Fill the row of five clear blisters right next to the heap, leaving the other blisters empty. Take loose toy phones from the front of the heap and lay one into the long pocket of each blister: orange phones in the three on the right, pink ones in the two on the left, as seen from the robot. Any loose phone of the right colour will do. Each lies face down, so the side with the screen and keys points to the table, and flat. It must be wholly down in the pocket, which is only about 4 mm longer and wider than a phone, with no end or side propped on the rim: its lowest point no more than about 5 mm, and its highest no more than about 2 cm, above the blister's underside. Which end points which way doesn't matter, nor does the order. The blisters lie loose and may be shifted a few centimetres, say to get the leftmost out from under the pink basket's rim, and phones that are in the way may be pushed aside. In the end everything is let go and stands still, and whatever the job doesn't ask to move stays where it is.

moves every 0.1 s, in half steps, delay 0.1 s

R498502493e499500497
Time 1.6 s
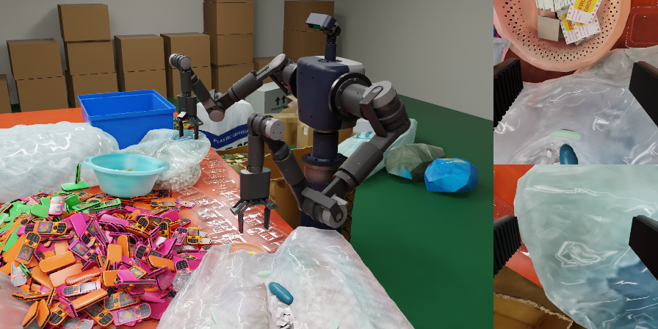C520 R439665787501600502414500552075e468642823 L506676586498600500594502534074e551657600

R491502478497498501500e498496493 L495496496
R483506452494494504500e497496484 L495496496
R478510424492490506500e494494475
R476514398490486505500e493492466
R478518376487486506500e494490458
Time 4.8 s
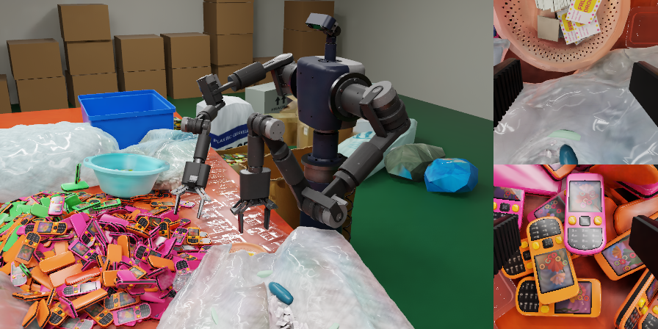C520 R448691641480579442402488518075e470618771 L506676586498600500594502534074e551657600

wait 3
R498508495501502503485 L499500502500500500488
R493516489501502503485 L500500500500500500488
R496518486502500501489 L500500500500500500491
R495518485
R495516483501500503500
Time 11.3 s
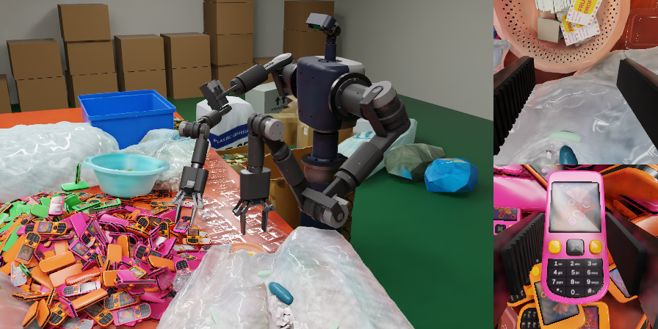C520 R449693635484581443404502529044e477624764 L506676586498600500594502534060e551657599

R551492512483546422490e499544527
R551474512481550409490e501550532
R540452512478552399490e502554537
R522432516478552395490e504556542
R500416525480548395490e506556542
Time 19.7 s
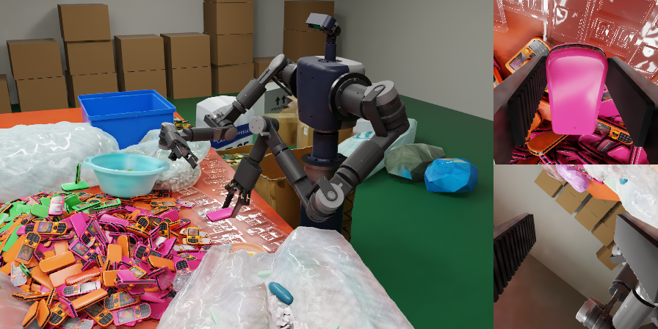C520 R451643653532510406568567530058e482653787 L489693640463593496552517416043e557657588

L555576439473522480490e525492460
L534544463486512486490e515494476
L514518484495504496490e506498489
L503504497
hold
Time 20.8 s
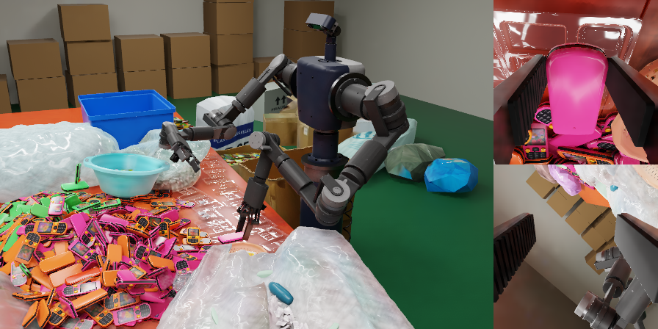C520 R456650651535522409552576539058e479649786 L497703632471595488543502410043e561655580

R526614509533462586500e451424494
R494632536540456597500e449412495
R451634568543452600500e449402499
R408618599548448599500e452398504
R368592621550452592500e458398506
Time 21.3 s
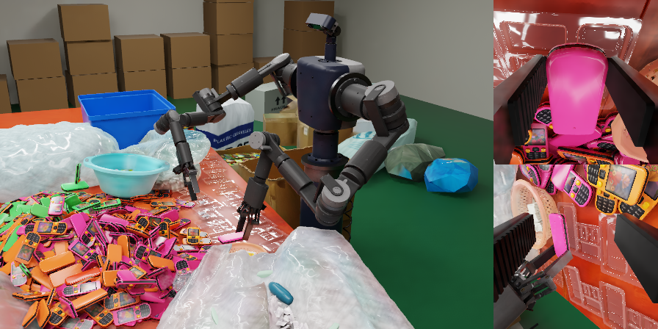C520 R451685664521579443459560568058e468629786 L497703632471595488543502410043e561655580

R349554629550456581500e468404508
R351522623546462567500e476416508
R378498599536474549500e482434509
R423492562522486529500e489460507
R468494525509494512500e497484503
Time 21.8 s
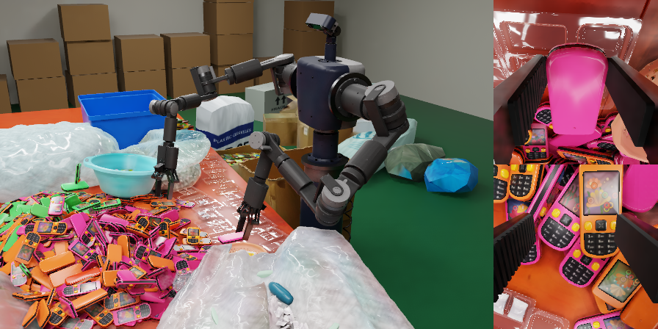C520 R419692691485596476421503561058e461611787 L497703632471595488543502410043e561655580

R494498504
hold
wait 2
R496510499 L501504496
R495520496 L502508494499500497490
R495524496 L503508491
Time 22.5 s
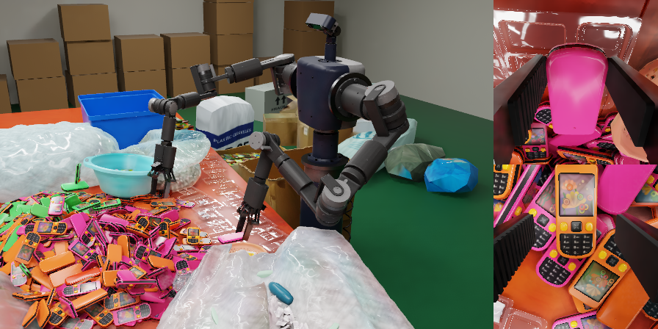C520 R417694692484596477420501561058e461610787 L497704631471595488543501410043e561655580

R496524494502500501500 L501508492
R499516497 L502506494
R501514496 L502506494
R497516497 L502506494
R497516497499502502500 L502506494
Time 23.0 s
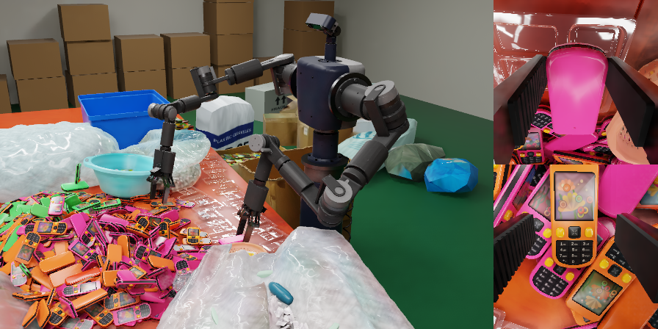C520 R416698691483596477420500560058e462612785 L497705630472595487543501410043e563656579

R499514497 L502506494501500498490
R499514497 L502506494e509510505
R497514497 L502504494e511512506
R499512497 L503504499
R499510497 L501504498
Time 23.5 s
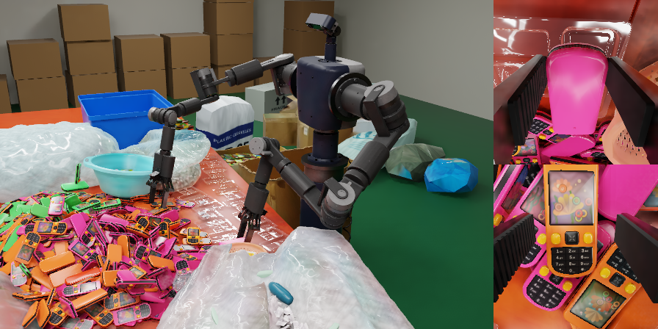C520 R415702691482596477421500561058e463614784 L498707629472595488542501409043e565657579

R499508497 L501504496
R499508497 L501504496
R501508496 L501502496
R501508498 L501502498501502498490
R499508497 L501502498
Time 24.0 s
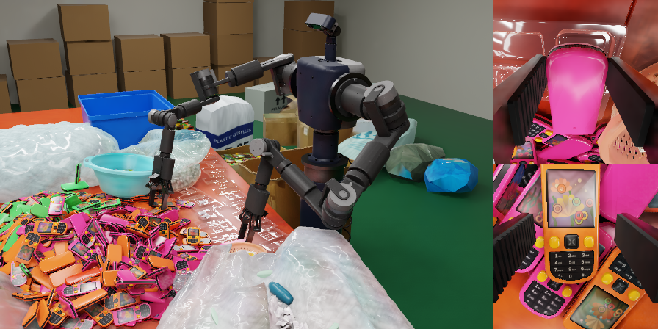C520 R415704690482596477421500561058e464614783 L498708628473596488542500409043e565658579

R498506499 L499502497
R501504498 L499502497e504510508
R501504498 Le506510508
R501504498 L502502501
R501504498 L501502498
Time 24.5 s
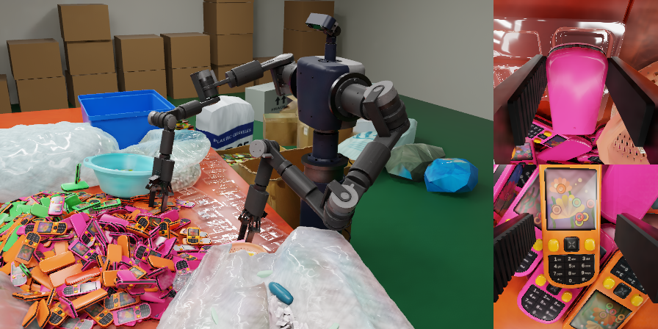C520 R414705690482596477421500561058e464615782 L498709627473596488542500409043e566658579

R499504497
R499504497 L501502498
R501506498
R501506498 L501502498
R501506498 L501502498
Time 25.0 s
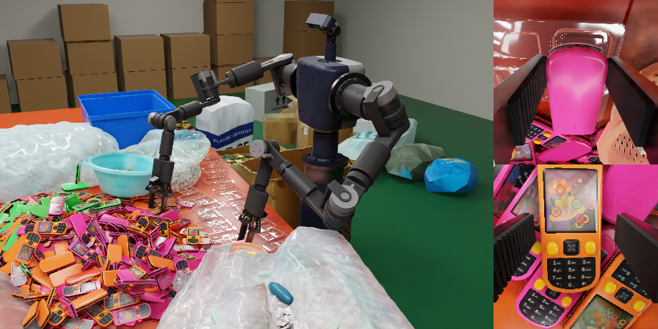C520 R414706690482596477421500561058e464616782 L498709627473596488542500409043e567659579

R501504498 L501502498
R501504498 L501502498
Le504508508
Le504508508
hold
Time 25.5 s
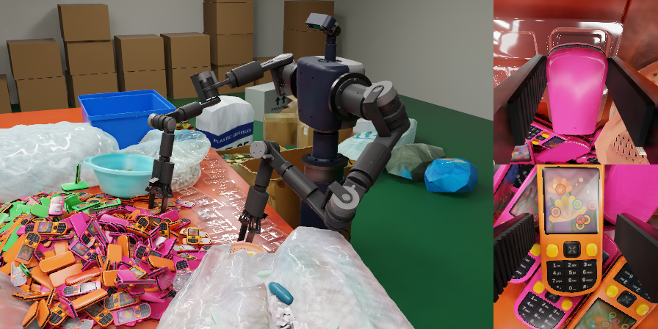C520 R414707689482596477421500561058e465616781 L498709627473595488542500409043e567659579

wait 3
L500506500e499502502
L499516497499502497490e502502501
L499518496e502502501
L499510497e502502501
hold
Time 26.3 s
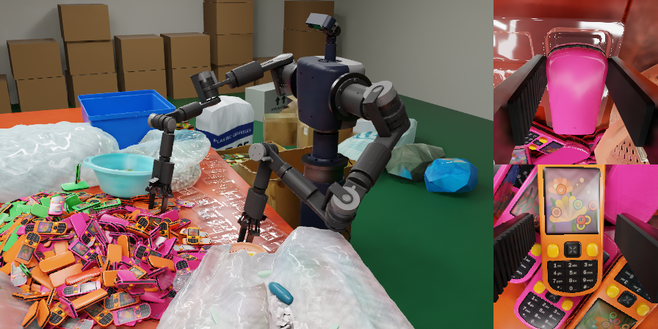C520 R414707689482596477421500561058e465616781 L498711626474596488542500409043e568660579

hold
hold
hold
R500500500502500501493 L500500500500500500514
R500498500502500501493 L500500500500500500513
R500498500500500500485 L500500500500500500511
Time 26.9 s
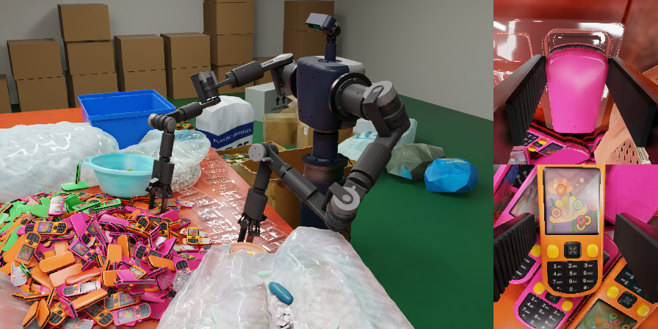C520 R414707689482596478421500561052e465616781 L498711626474596488542500409052e568660579

R499500502500500500485
R500500500500500500485
R499500502500500500485
R499500502500500500493
R500500500500500500493
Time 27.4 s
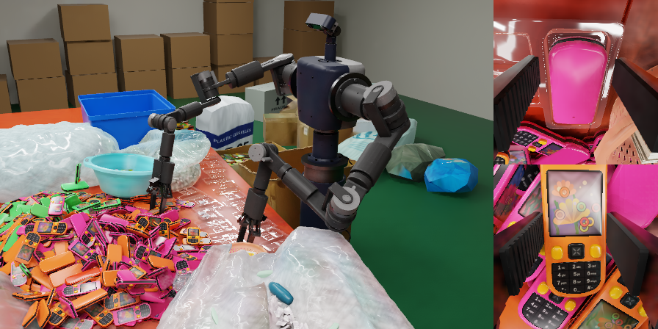C520 R414706689482596477421500561045e465616781 L498711626474596488542500409054e568660580

R504498506500500500493 L501492504
R510496514 L499486508
R509492516 L496482511
R508490513 L496482511
R506484508 L498480512
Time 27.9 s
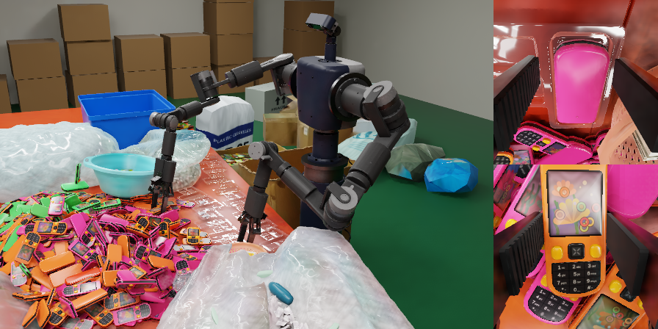C520 R416706692482596478421499561045e463615785 L498709628475596487541499409054e566659581

R502480505 L496480511
R499476502 L496480511
R499476502 L497480509
R499476502 L496480511
R501478503 L496482511
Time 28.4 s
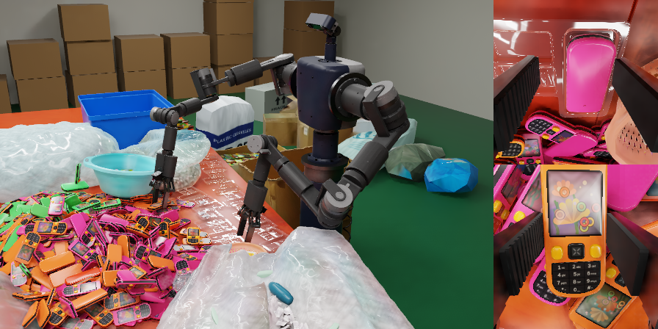C520 R417700693482596478421499561045e462613787 L498705630475596487541499409054e562658583

R501478503 L496482511e488502517
R501476503 L496480511e488502517
R500484500 L499488510
R498494499 L499496504
hold
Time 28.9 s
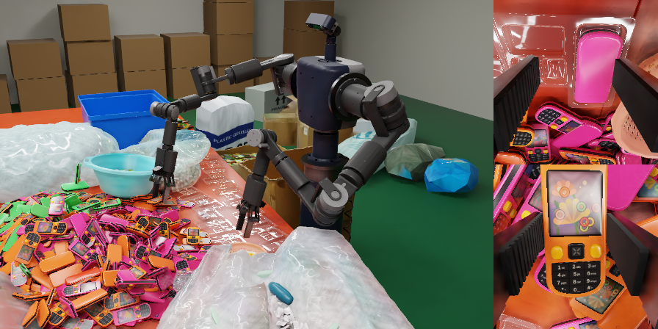C520 R417696693482596478421499561045e461612788 L497701632474596487541499409054e560658585

hold
R519496494497500490490e500504500
R564486482488504468490e501514504
R607462468476506447490e502526511
R617434463469504438490e503532516
R599420467469500443490e504530514
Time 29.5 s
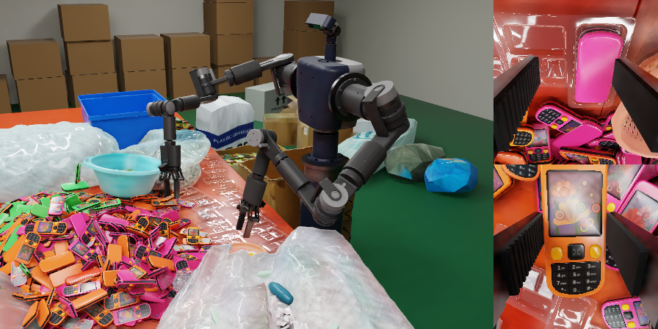C520 R437688687514592464428535560045e462615789 L497701632474596488541499409054e560658585

R558438480477500462490e501520509
R520474492490502486490e500508506
R502496501
hold
hold
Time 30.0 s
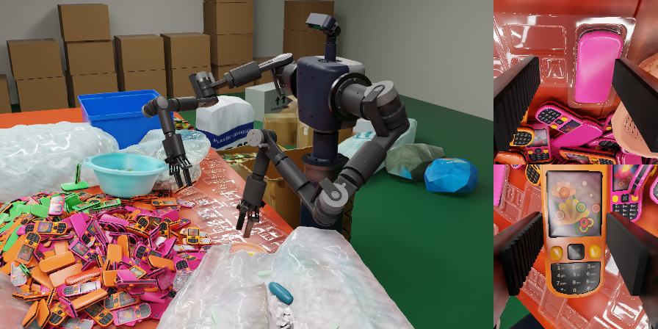C520 R444680684528585455435552556045e462619791 L497701632474596488541499409054e560658585

hold
R508494496498498495490e501502496
R524472487488498481490e503512497
R542442477474498465490e507526498
R548410472460498452490e511538500
R538382477447498445490e515546499
R513358492437500444490e517548500
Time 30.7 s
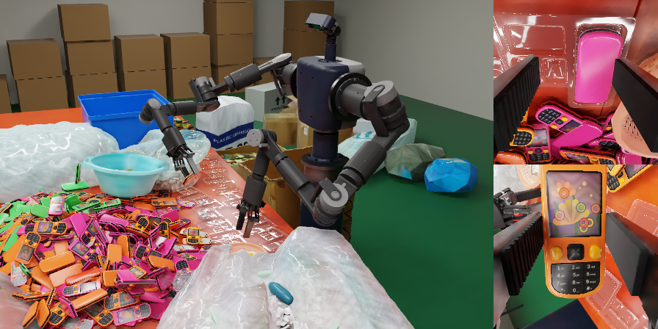C520 R454660679554554436456583533045e464625791 L497701632474596488541499409054e560658585

R483344513428504445490e517550500
R454348541426510451490e518548502
R435368564430514458490e517546506
R429398575437516467490e515538505
R438430567451516476490e513528505
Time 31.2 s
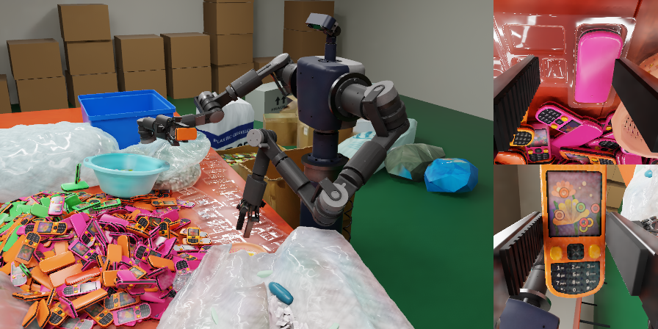C520 R443622690557481420494596473044e468635791 L497701632474596488541499409054e560658585

R461464546471510486490e508518503
R484490520491504495490e503506499
R497498503
hold
hold
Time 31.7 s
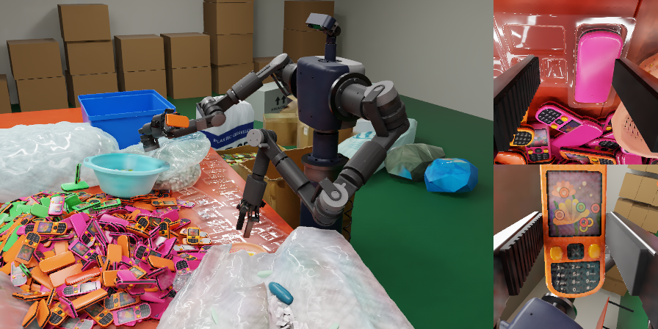C520 R438618696551468421499592461044e469639792 L497701632474596488541499409054e559658587

hold
L481488525506502506500e494502511
L431448594527506520500e477508541
L378386673551512537500e458512578
L351318725570514548500e446512610
L414376642545508529500e465506575
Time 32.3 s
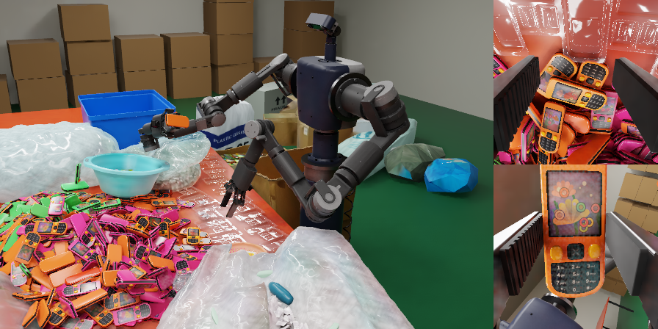C520 R438618696551468421499592461044e469639792 L474679663451585520530538413054e554659598

L421344633549506530500e469502582
L393260660571504544500e462500614
L438332605547504529500e476500581
L457350570543502523500e483498572
L447320560552500527500e485496579
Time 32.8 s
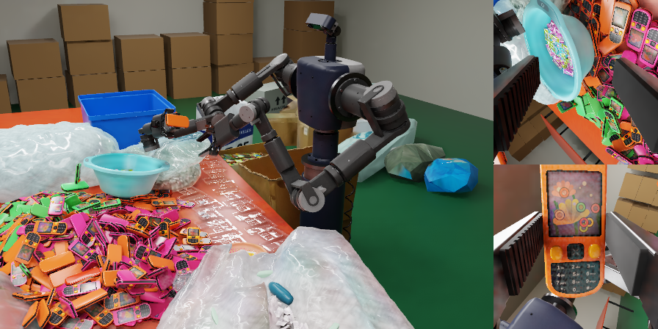C520 R438618696551468421499592461044e469639792 L455636692433552553512578438054e546659619

L466362541540500518500e488494566
L488448515515500505500e496498528
L499490504
hold
hold
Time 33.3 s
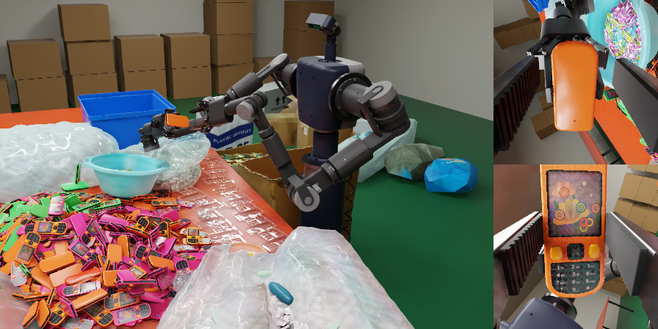C520 R438618696551468421499592461044e469639792 L450618697429536561504588453054e544658627

hold
L485506514e497498497
L456516535501498498500e486486491
L453522537499496496500e482482490
L476514519e489488494
L494504504
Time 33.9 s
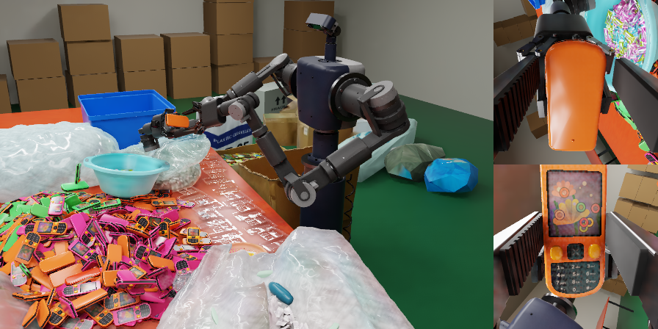C520 R438618696551468421499592461044e469639792 L443621702429537559507588454054e542657626

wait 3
L501502504
L501502504
L501502504
Le496496486
Le497496484
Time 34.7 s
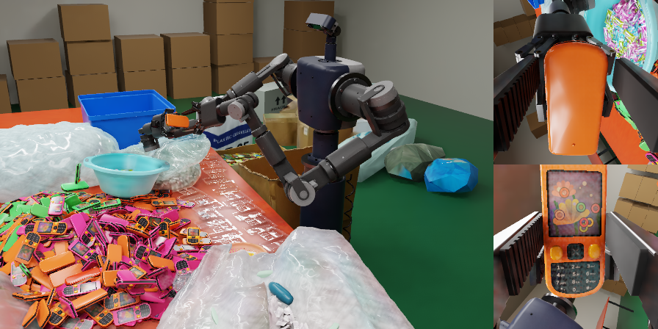C520 R438618696551468421499592461044e469639792 L443621704429537560507589454054e542656626

hold
hold
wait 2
L500500500499500502493
L500500500497500501493
L500500500498500499485
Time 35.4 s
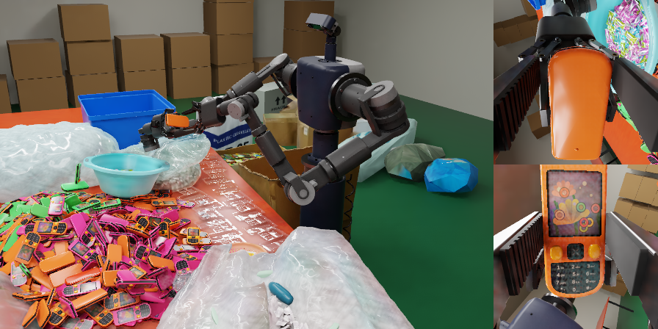C520 R438618696551468421499592461044e469639792 L443621703429537559507588453047e541656625

L500498500500500500485
L500500500500500500485
L500500500500500500485
L500500500500500500493
L500500500500500500493
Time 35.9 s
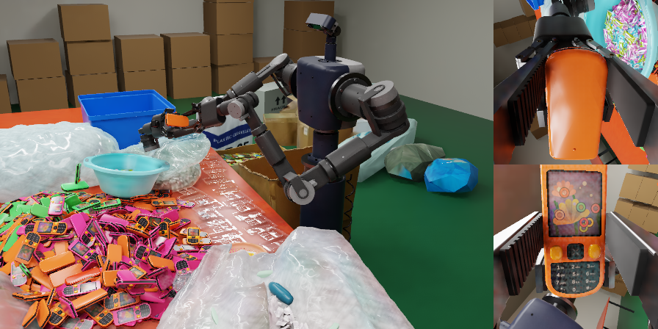C520 R438618696551467421499592461044e469639792 L443621703429537559507588453044e541656625

L500500500500500500493
hold
hold
hold
R500500500500500500516
R500500500500500500516
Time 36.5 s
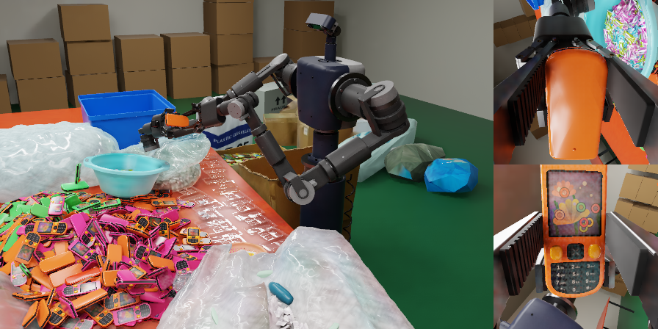C520 R438618696551467420499592461046e469639792 L443621703429537559507588453044e541656625

R500500500500500500513
hold
hold
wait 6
L509504493499500497490e501500496
L529516476494502492490e502500488
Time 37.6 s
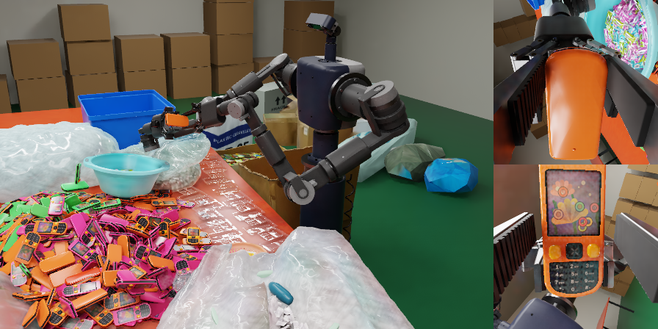C520 R438618696551467420499592461058e469639792 L444621703429538559507588453044e541656624

L553528457490500486490e504500478
L564532444488498485490e506500472
L560530445488500487490e505500474
L539520461491500490490e502498484
L515506482e500498494
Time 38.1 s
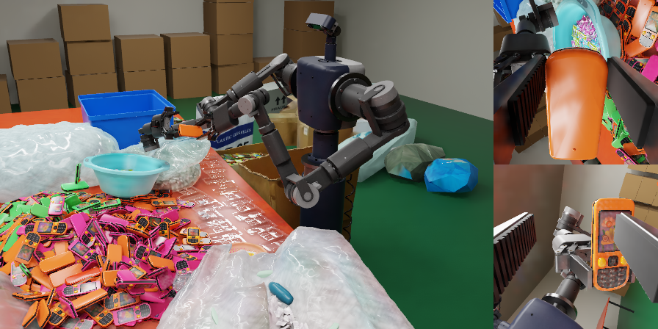C520 R438618696551467420499592461058e469639792 L458630692435553555518580443043e542656620

L503498497
hold
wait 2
L496512501499498496490e499500504
L489544507494498487490e495498513
L485586514487500476490e491496525
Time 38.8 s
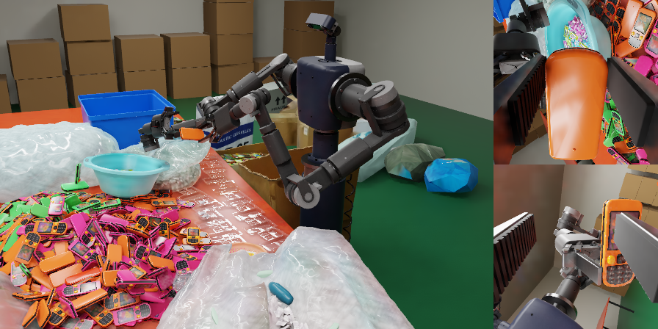C520 R438618696551467420499592461058e469639792 L457633691436556553522579443043e541655621

L486624521480502467490e487492538
L495652521472502460490e483488547
L512668519465504454490e483484553
L530672511462504451490e483484555
L547666498460504452490e486484557
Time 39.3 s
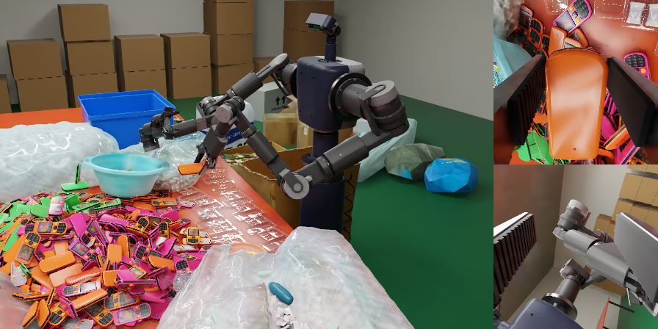C520 R438618696551467420499592461058e469639792 L458673693465587534546547425043e538653631

L558648486458506456490e490484554
L563624478461506461490e491484550
L560594474465504467490e494486542
L549564475473502476490e495488532
L529534485484502486490e497492520
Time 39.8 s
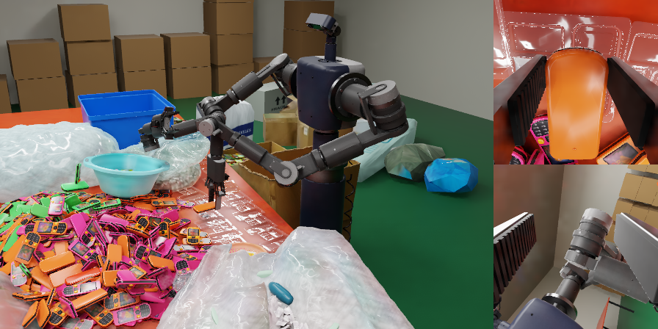C520 R438618696551467420499592461058e469639792 L473703687498600503552503415043e536650642

L510512495494502494490e499496510
hold
hold
hold
hold
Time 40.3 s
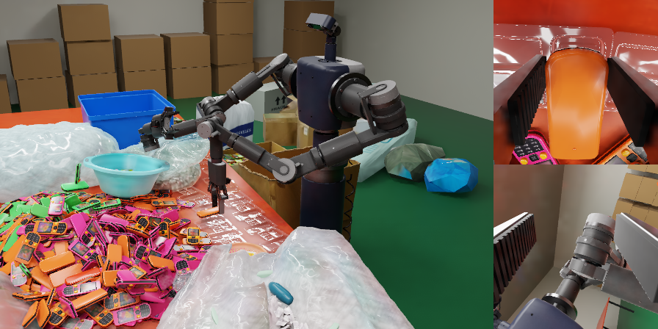C520 R438618696551467420499592461058e468637792 L474705686501600500551500414043e536649644

R510516489507500515500e491484501
R528552474521496550500e475456512
R529580476531492575500e464432519
R513566492527492562500e470442519
R501526503512496527500e485472512
R499504502502500505500
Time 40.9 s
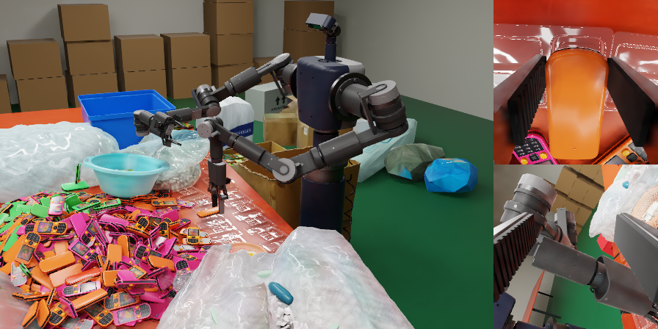C520 R443632692561507421459588477058e464629795 L474705686501600500551500414043e536649644

hold
hold
hold
R501506496502500505500e499496497
R509526486507498515500e497492497
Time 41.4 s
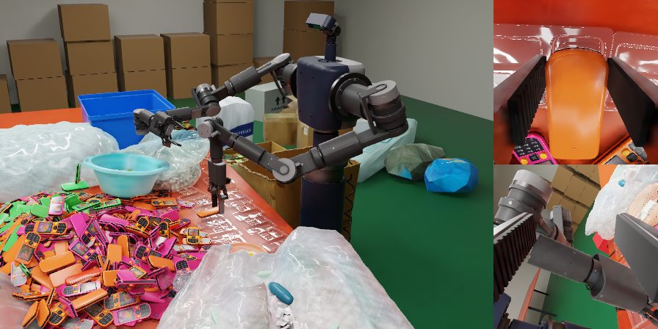C520 R443633692560508421458588478058e464628795 L474705686501600500551499414043e536649644

R517554474511494529500e498486495
R524584468516488546500e496480492
R526608469522484559500e494478492
R519624475524478572500e496476494
R507638487522470582500e494472494
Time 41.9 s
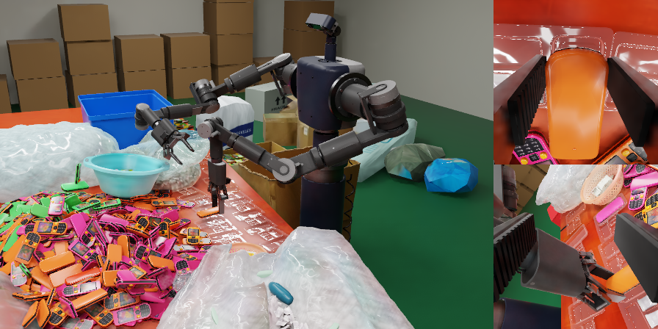C520 R448658686555548432424563483058e463623794 L474705686501600500551499414043e536649644

R487640502523460591500e494468494
R464638517525450598500e492464493
R444620527524440600500e491460495
R426600536524432600500e492458497
R413574535526426596500e492456499
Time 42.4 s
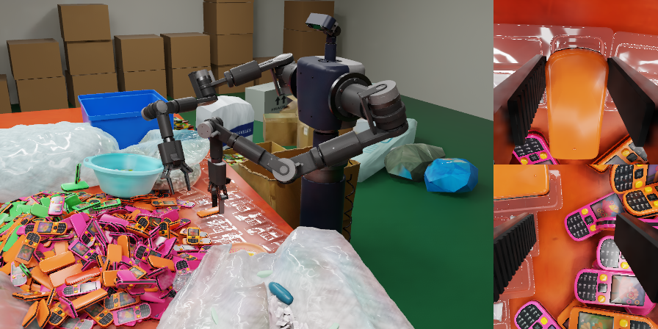C520 R435692690512593465417490445058e461614793 L474705686501600500551499414043e536649644

R408550531529420593500e492456497
R412526522529416586500e493454495
R424508511530416576500e494456498
R437496505533422569500e495458496
R453490501530428559500e497460497
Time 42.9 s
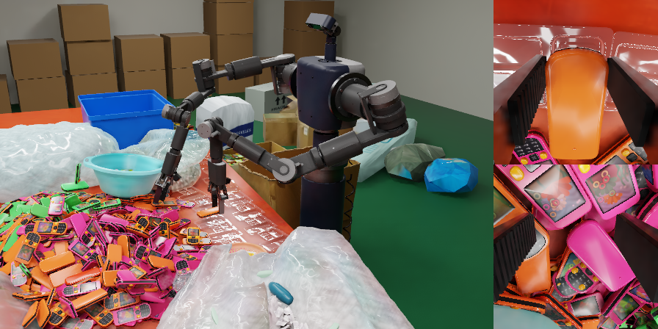C520 R412699696459588478498475403058e459604793 L474705686501600500551499414043e536649644

R470490496527436550500e496464501
R478492496525448538500e498472499
R489494496519462526500e499480497
R494496498509480516500e500488500
R500498500504492506500e500496500
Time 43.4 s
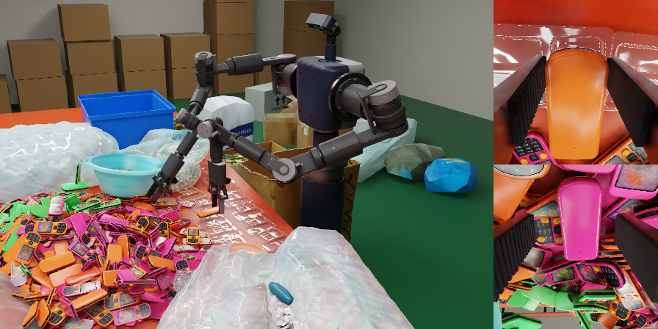C520 R407697695442577472543500410058e458597793 L474705686501600500551499414044e536649644

R504502499
hold
hold
hold
R496506494 L500506500
R491512490499500502500 L500510500
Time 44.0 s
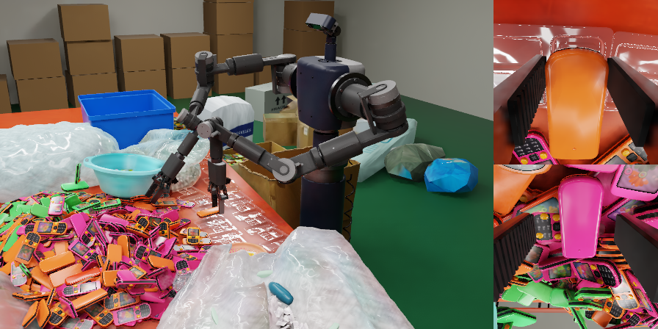C520 R407697694442577472544501410058e459598792 L474705686501600500551499414044e536649644

R489516490 L502512501
R491518488502500501500 L503512499
R494512494 L503508499e496500482
R496510492 L501508498e495498479
R494510494501500503500 L496508492
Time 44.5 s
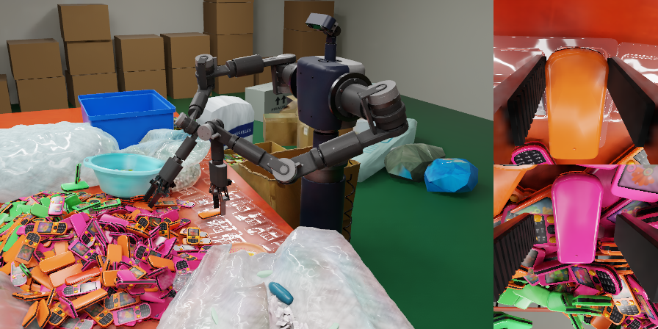C520 R404700692442576473544501410058e459600789 L475707687501600500550499414044e536649643

R494512492 L501508498
R496510492 L500508500499500502490
R496510494 L501508498
R495510496 L503508499e496498482
R495510496 L500506500e494494481
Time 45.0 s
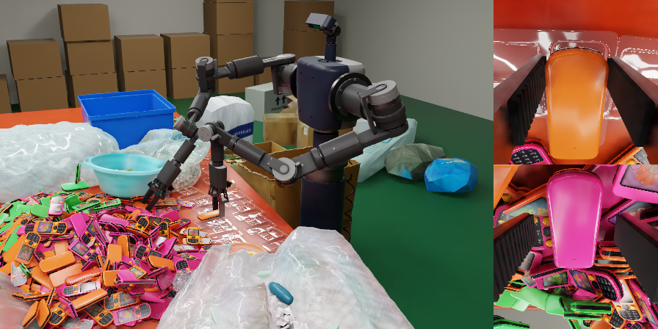C520 R402703691441576473544502410058e460602787 L476709687501600500551500414044e536650641

R497508497 L496506492
R497506497 L499506497
R497506497 L501506498
R497506497 L503504499
R497506497 L502504501
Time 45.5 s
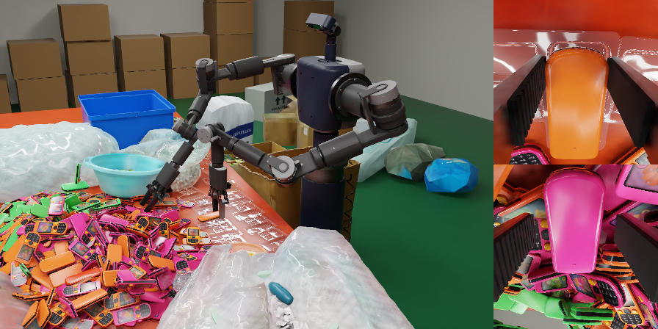C520 R401704690441576473544502410058e461604786 L475710686500600499551500414044e535649639

R499506497 Le495494485
R499504497 L500502500e491492482
R498504499 L496502492
R498504499 L499504496
R499504497 L502504501
